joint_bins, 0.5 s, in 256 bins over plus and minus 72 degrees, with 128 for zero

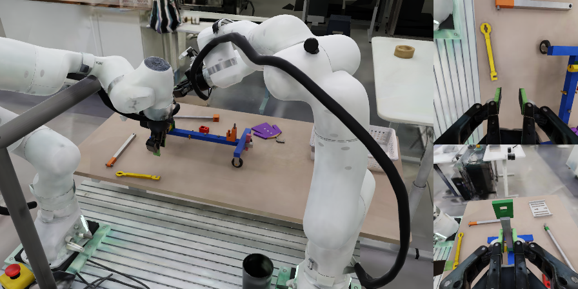R joints 72 10 -25 -113 87 143 -104, 418 188 220, 2 87 -49, 100 -2 1, 14. L joints -21 -44 -37 -159 -10 122 -131, 225 160 114, 22 17 -96, 98 -3 21, 33. Camera -731 -326 829, 80 24 -55, 29 -96 0

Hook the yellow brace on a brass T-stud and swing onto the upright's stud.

128 128 128 128 128 128 128 0 127 128 135 121 122 124 130 100
